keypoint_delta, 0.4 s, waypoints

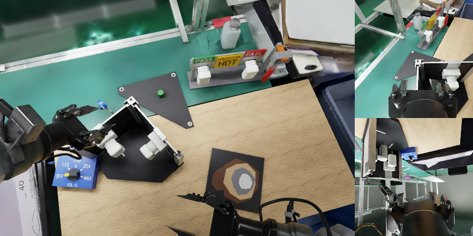R -8 500 -49, -94 26 22, -23 0 -97, 59. L -182 533 163, 38 78 50, 70 11 -71, 57. Camera 768, 0 96 29, 100 0 0

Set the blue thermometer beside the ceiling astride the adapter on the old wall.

R500500500501500505499500496 L432520549506496505489503501
